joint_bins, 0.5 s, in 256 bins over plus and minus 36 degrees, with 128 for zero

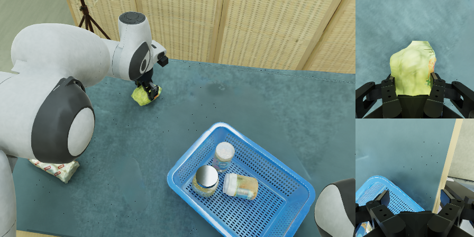R joints -16 -35 -12 -169 -10 135 14, 275 -386 188, 0 0 -100, -98 -20 0, 85. L joints -8 42 1 -96 -1 137 -14, 674 159 47, 0 -1 -100, -62 -79 1, 50. Camera 100 -41 857, 51 7 -86, 14 -99 0

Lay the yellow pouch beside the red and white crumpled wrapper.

128 128 128 128 128 128 128 254 128 125 128 128 128 125 128 29
